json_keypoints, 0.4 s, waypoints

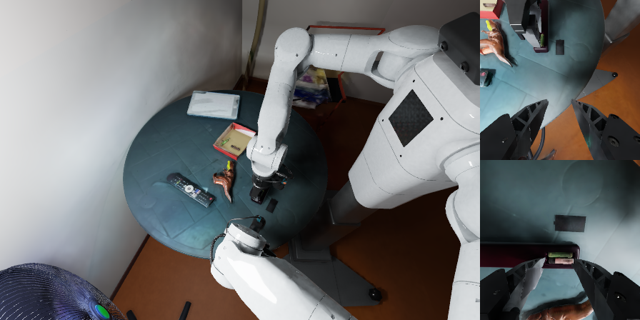R 346 -20 31, 0 1 -100, 42 91 1, 52. L 367 176 85, -16 -34 -93, -90 44 0, 40. Camera 398 336 753, 3 -57 -82, -100 -5 0
{"right": {"points": [345.7, -21.2, 151.4, 330.9, -53.3, 31.2, 361.3, 12.4, 31.7]}, "left": {"points": [386.2, 215.9, 196.1, 339.6, 188.8, 84.7, 393.9, 162.3, 84.8]}}

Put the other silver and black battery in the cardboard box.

{"right": {"points": [344.5, -20.3, 150.5, 331.4, -49.5, 30.2, 358.7, 10.2, 30.7]}, "left": {"points": [386.2, 215.6, 196.0, 339.8, 188.5, 84.6, 393.7, 162.1, 84.7]}}
